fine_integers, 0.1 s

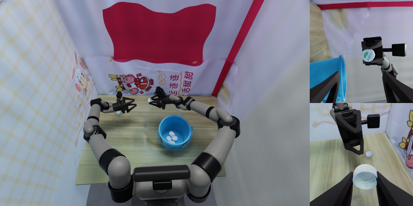R 500 21 271, 20 90 -38, 97 -23 -2, 31. L 511 134 241, 14 -98 11, -3 11 99, 60. Camera -106 23 1179, 54 -2 -84, -5 -100 -1
49978,2063,27149,-16886,-13206,-11175,3125,51142,13402,24084,14572,954,1311,5992

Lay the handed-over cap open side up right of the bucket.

51154,-1083,26232,-17945,-13347,-10523,2032,51298,13869,22266,15588,409,1516,6086
